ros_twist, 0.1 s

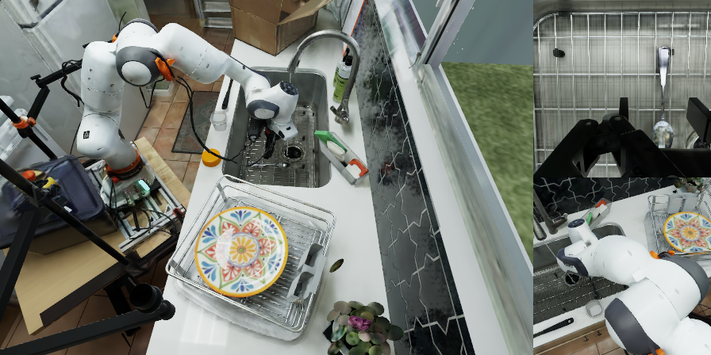R 285 494 -80, -15 -17 -97, -70 71 -1, 58. Camera 889 0 849, -44 36 -82, 64 77 -1

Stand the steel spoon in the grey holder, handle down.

twist: {linear: {x: -0.026, y: 0.031, z: -0.083}, angular: {x: 0.00, y: 0.00, z: 0.00}}
gripper: {position: 0.058}
